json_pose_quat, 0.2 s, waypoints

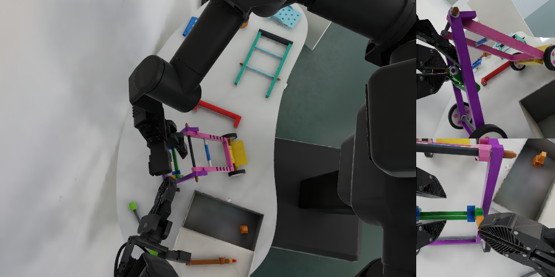R 459 39 155, -22 18 -96, 91 40 -13, 34. L 449 118 177, -2 -94 -35, 61 26 -75, 8. Camera 329 160 963, 5 -23 -97, -98 -21 0
{"right": {"position": [0.459, 0.039, 0.155], "rotation": [0.143, -0.548, -0.824, -0.017], "gripper": 0.034}, "left": {"position": [0.449, 0.118, 0.177], "rotation": [0.175, 0.271, 0.775, -0.544], "gripper": 0.008}}

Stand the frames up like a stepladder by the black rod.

{"right": {"position": [0.456, 0.042, 0.142], "rotation": [0.143, -0.547, -0.825, -0.016]}, "left": {"gripper": 0.000}}
